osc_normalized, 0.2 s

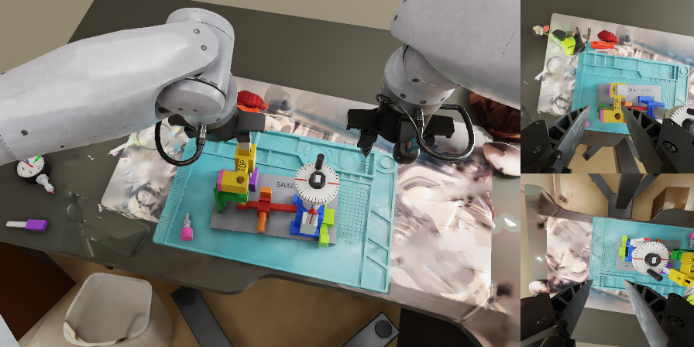R 440 -98 242, 2 0 -100, -5 100 -1, 46. L 443 158 209, 25 1 -97, 6 -100 0, 47. Camera 83 40 790, 47 7 -88, 16 -99 0

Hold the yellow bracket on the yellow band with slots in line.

[0.003, 0.172, 0.003, 0.007, 0.002, -0.007, -0.15, -0.001, 0.160, -0.032, -0.002, 0.000, -0.004, -0.15]
